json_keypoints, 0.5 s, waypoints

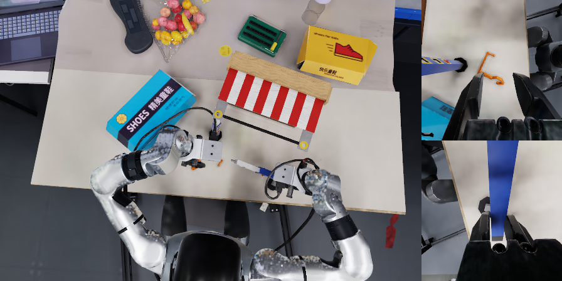R 239 -184 71, 4 40 -92, 100 -10 0, 18. L 256 54 138, -3 -44 -90, -100 2 2, 40. Camera 154 24 919, 19 3 -98, 17 -99 1
{"right": {"points": [234.4, -231.2, 181.6, 220.5, -181.8, 71.5, 257.9, -185.6, 71.5]}, "left": {"points": [259.2, 105.8, 245.8, 225.9, 54.2, 138.5, 285.6, 53.0, 137.1]}}

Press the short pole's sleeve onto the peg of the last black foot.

{"right": {"points": [213.8, -265.1, 166.7, 224.1, -176.1, 86.0, 246.5, -180.9, 86.8]}, "left": {"points": [251.5, 84.9, 213.7, 218.8, 15.0, 117.0, 279.0, 13.9, 116.2]}}
